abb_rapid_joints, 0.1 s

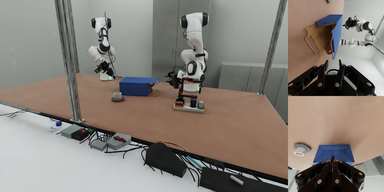R joints 32 7 3 -138 67 138 54, 360 -139 139, -19 61 -77, -96 -30 0, 0. L joints -17 13 27 -153 -58 88 71, 240 347 150, -36 -92 -18, 7 -22 97, 45. Camera 1665 804 487, -85 -41 -32, -43 90 0
T_ROB_R: MoveAbsJ [32.3,6.6,2.5,-138.3,66.9,137.7,53.6], vmax, fine, tool0;
T_ROB_R: g_MoveTo 0.5;
T_ROB_L: MoveAbsJ [-17.1,13.4,26.6,-152.8,-58.3,88.1,71.0], vmax, fine, tool0;
T_ROB_L: g_MoveTo 44.8;

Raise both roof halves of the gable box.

T_ROB_R: MoveAbsJ [32.3,6.5,2.5,-138.3,66.9,137.7,53.6], vmax, fine, tool0;
T_ROB_R: g_MoveTo 0.1;
T_ROB_L: MoveAbsJ [-16.2,18.4,25.1,-150.4,-62.7,85.1,76.8], vmax, fine, tool0;
T_ROB_L: g_MoveTo 44.7;
